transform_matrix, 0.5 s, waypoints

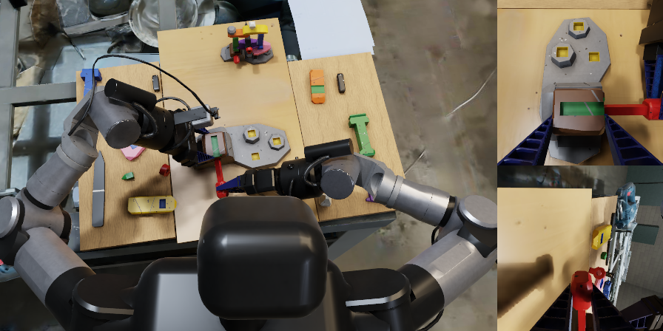R 288 42 47, -5 88 -47, -8 47 88, 22. L 392 72 70, 10 -64 -76, -99 -16 1, 60. Camera -9 -1 1063, 33 -2 -94, -2 -100 1
right matrix: -0.996 -0.075 -0.054 0.288 -0.083 0.466 0.881 0.042 -0.041 0.882 -0.470 0.047; gripper: 0.022
left matrix: 0.123 -0.988 0.097 0.392 -0.754 -0.157 -0.637 0.072 0.645 0.005 -0.764 0.070; gripper: 0.060

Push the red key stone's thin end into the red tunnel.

right matrix: -0.996 -0.076 -0.054 0.294 -0.083 0.465 0.881 0.043 -0.042 0.882 -0.470 0.047; gripper: 0.012
left matrix: 0.124 -0.988 0.097 0.392 -0.755 -0.157 -0.637 0.073 0.644 0.006 -0.765 0.070; gripper: 0.050
